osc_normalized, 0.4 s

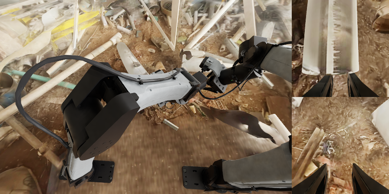R 360 -232 98, 26 42 -87, 85 -52 0, 39. L 325 -32 56, 47 35 -81, 61 -79 1, 25. Camera 54 2 544, 45 4 -89, 5 -100 -1

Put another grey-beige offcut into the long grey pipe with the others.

[0.000, 0.000, 0.000, 0.000, 0.000, 0.000, 0.17, -0.107, -0.072, 0.017, -0.004, 0.000, -0.010, 0.50]
